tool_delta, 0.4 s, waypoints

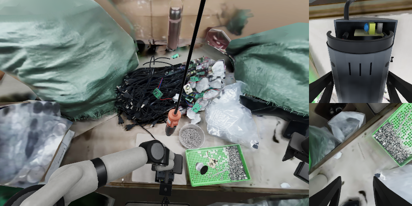R 429 556 71, -2 96 -28, -76 17 63, 43. L 39 730 85, 1 100 0, -99 1 12, 69. Camera 788, -1 89 46, 100 2 0

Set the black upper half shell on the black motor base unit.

R500500500500500500501 L501503507499499501459
